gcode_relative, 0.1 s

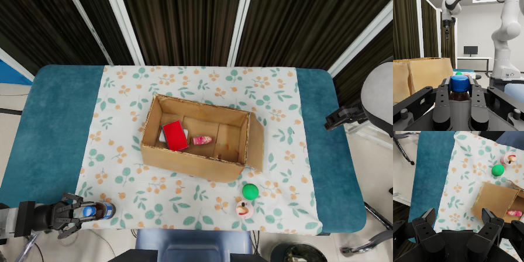R 476 -370 354, -1 1 -100, -28 96 1, 80. L 244 319 158, 16 -98 9, -99 -16 0, 29. Camera 256 -13 839, 36 2 -93, 4 -100 -1

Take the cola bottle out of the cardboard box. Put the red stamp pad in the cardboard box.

T1 G91 G1 X-6.4 Y8.5 Z-10.6 A0.0 B-0.2 C-0.6 S80.0
T2 G91 G1 X0.0 Y0.2 Z-1.8 A0.0 B0.0 C0.0 S0.4
